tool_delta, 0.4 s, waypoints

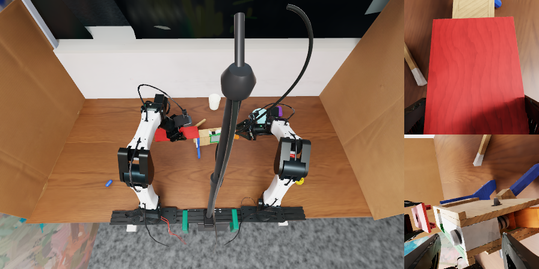R 184 828 566, -88 42 24, 40 91 -11, 47. L -87 795 528, 55 82 13, 21 2 -98, 66. Camera 995, 1 84 55, 100 -1 0

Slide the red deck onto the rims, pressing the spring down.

R498497504501500499500 L503501512498497499486
